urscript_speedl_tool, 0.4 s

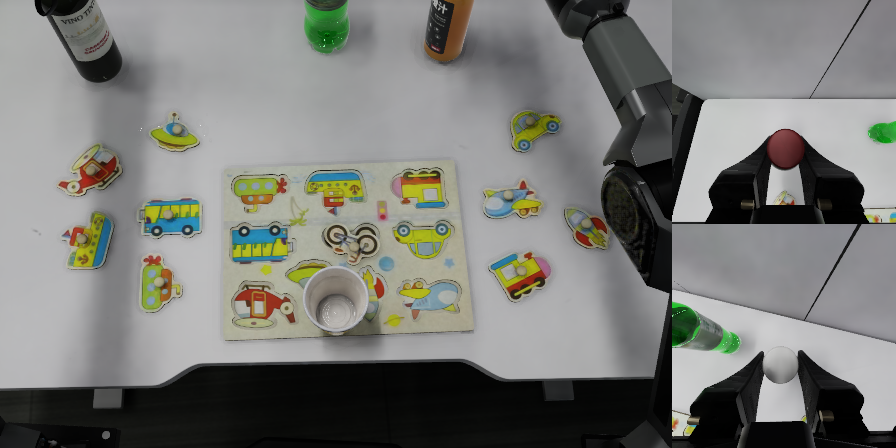R 145 668 559, -17 80 58, 96 0 28, 38. L -318 632 527, -1 81 59, 100 0 2, 27. Camera 853, 0 95 32, 100 0 0

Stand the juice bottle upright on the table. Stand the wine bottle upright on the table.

speedl(in_tool([-0.017, 0.003, 0.021, -0.01, -0.02, 0.00]), a=5) # right
rq_move(255) # right
speedl(in_tool([-0.048, -0.019, 0.068, 0.03, 0.01, -0.01]), a=5) # left
rq_move(255) # left
